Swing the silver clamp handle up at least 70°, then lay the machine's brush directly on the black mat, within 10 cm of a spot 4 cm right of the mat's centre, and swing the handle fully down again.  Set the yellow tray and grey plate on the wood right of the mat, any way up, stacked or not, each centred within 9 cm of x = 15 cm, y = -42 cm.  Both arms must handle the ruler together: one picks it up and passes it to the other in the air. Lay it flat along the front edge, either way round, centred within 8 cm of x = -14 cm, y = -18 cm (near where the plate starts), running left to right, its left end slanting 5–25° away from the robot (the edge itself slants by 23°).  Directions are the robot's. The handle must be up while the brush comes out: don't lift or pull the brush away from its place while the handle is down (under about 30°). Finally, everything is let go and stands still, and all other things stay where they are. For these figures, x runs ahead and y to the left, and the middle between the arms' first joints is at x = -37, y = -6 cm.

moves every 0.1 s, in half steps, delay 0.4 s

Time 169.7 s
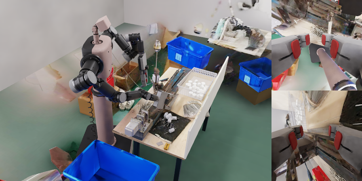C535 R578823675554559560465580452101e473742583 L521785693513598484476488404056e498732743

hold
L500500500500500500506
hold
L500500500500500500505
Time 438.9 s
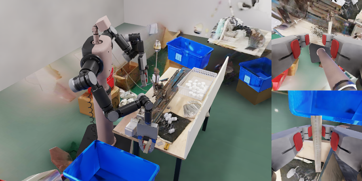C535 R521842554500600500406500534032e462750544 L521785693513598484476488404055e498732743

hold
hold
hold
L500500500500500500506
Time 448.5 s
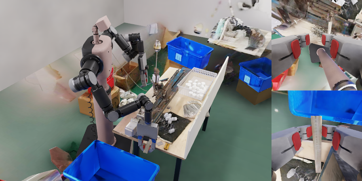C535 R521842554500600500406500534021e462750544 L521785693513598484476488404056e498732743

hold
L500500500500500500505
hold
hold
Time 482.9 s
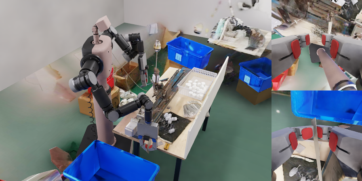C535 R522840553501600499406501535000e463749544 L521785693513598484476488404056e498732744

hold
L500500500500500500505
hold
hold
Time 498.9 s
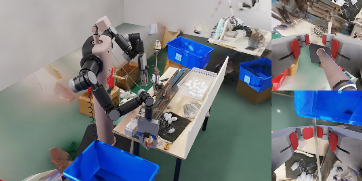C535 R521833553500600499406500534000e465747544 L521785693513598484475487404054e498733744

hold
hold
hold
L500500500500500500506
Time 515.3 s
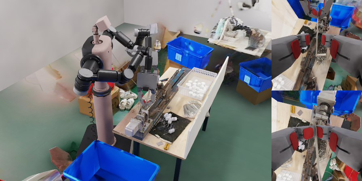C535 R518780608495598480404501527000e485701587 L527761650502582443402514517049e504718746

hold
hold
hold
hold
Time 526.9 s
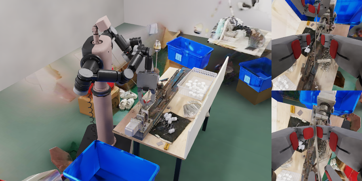C535 R518780608495598480404501527000e485701587 L525772642515579440406530517044e497734743

L500504496500500500495e492506489
L500504496500500500517
L500504496
L499504497500500500508
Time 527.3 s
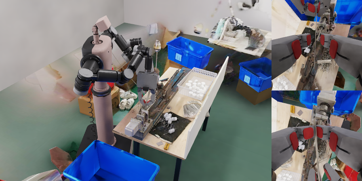C535 R518780608495598480404501527000e485701587 L525774641515579440406531517018e497735743

L499504497
L502504496
L502504496
L501504498
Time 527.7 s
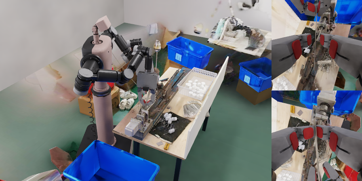C535 R518780608495598480404501527000e485701587 L525774641515579440406530517031e496736742

L499504497500500500506
L499504497
L502502496500500500505
L502504496
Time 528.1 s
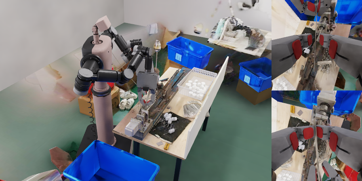C535 R518780608495598480404501527000e485701587 L525775640515579440406530517038e496736741

hold
L500500500500500500491
L498500499500500500491
L500500500500500500491
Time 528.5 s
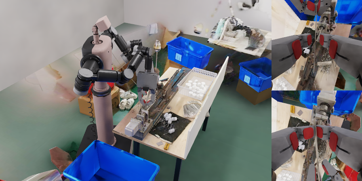C535 R518780608495598480404501527000e485701587 L526776639515579440406530516032e495736741

L500500500500500500491
L500500500500500500496
L500500500500500500495
hold
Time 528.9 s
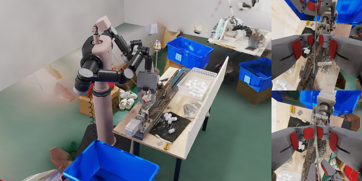C535 R518780608495598480404500527000e485701587 L526776639515579440406531517011e495736741

hold
L500500500500500500496
hold
hold
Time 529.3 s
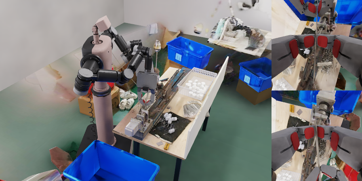C535 R518780608495598480404500527000e485701588 L525776639515579440406531517005e495737741

hold
L500502500500500500505
hold
hold
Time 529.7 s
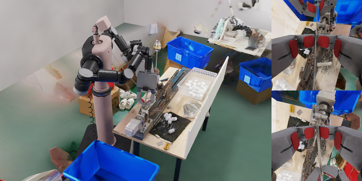C535 R518780608495598480404500528001e485700588 L525776639515579440406530517000e495737741

hold
hold
hold
hold
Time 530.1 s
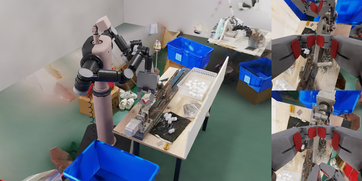C535 R518780608495598480404500528000e485700587 L525776639515579440406530517000e495737741

hold
hold
hold
hold
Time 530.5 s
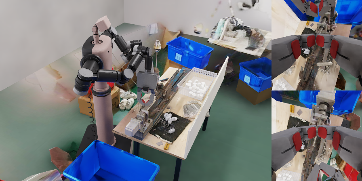C535 R518780608495598480404500528000e485700587 L525776639515579440406530517000e495737741

hold
hold
hold
hold
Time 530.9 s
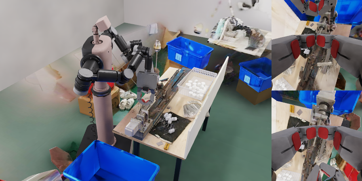C535 R518780608495598480404500528000e485700587 L525776639515579440406530517000e495737741

hold
hold
hold
hold
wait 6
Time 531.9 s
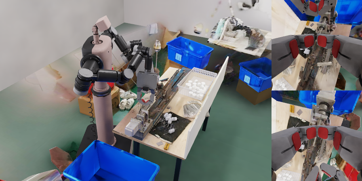C535 R518780608495598480404500528000e485700587 L525776639515579440406530517000e495737741

hold
hold
hold
hold
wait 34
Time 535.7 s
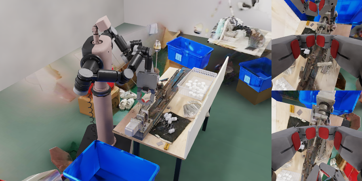C535 R518780608495598480404500528000e485700587 L525776639515579440406530517000e495737741

hold
hold
hold
hold
hold
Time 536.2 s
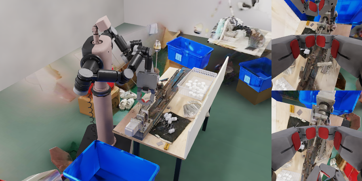C535 R518780608495598480404500528000e485700587 L525776639515579440406530517000e495737741

hold
hold
hold
hold
hold
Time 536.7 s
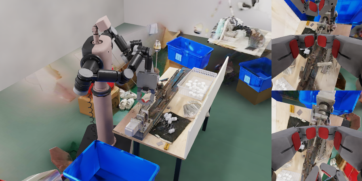C535 R518780608495598480404500528000e485700587 L525776639515579440406530517000e495737741

hold
hold
hold
hold
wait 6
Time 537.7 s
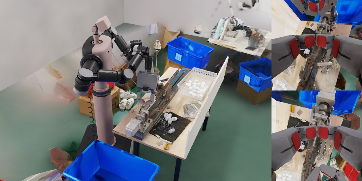C535 R518780608495598480404500528000e485700587 L525776639515579440406530517000e495737741

hold
hold
hold
hold
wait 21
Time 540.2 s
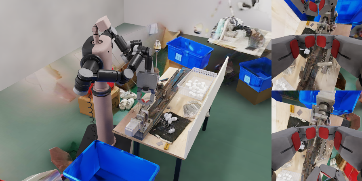C535 R518780608495598480404500528000e485700587 L525776639515579440406530517000e495737741

hold
hold
hold
hold
R502500501500500500490
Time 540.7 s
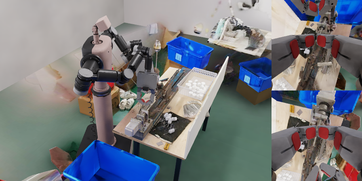C535 R518780608495598480404500528000e485700587 L525776639515579440406531517000e495737741

hold
hold
hold
hold
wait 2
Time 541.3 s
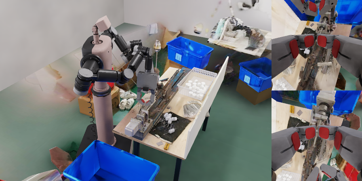C535 R518780608494598480404500528000e485700587 L525776639515579440406531517000e495737741

hold
hold
L500498500500500500509
hold
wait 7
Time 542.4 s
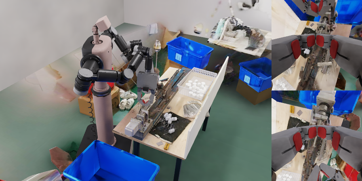C535 R518780608494598480404500528000e485700587 L525776639515579440406531517000e495737741

hold
hold
hold
hold
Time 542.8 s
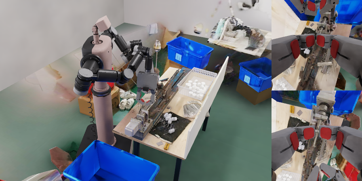C535 R518780608494598480404500528000e485700587 L525776639515579440406531517000e495737741

hold
hold
hold
hold
hold
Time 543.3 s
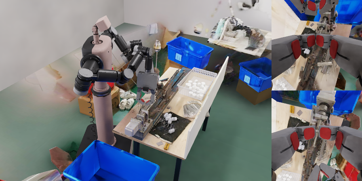C535 R518780608494598480404500528000e485700587 L525776639515579440406531517000e495737741

hold
hold
hold
hold
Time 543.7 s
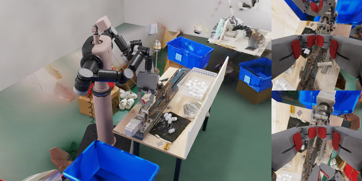C535 R518780608494598480404500528000e485700587 L525776639515579440406531517000e495737741

hold
hold
hold
hold
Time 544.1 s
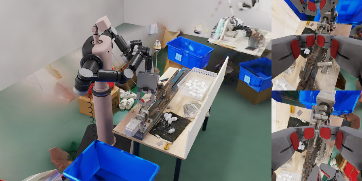C535 R518780608494598480404500528000e485700587 L525776639515579440406530517000e495737741

hold
hold
hold
hold
